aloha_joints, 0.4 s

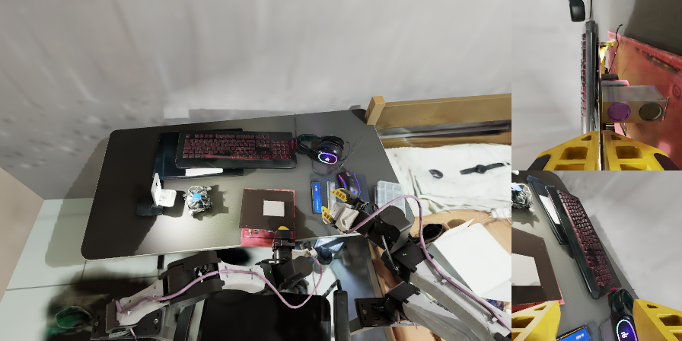R joints 28 47 23 14 -14 -46, 265 -217 234, 73 66 -16, 57 -46 68, 50. L joints -79 142 89 20 -71 59, 257 -89 54, 98 -8 -18, -17 5 -98, 3. Camera -115 -6 972, 56 0 -83, -4 -100 -3
[-1.375, 2.483, 1.552, 0.343, -1.238, 1.038, 0.03, 0.481, 0.817, 0.409, 0.240, -0.253, -0.806, 0.52]

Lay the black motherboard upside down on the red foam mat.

[-1.376, 2.534, 1.582, 0.352, -1.234, 1.023, 0.00, 0.481, 0.817, 0.409, 0.240, -0.253, -0.806, 0.53]
